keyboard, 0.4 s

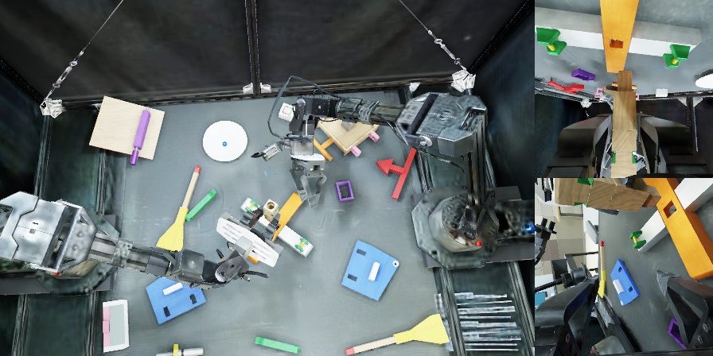R 86 871 239, -2 46 -89, -17 87 45, 67. L -1 861 205, 47 55 69, -85 7 53, 23. Camera 981, -1 95 32, 100 1 0

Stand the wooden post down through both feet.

L> d5 f25 s6 i2 e2 j1 x23
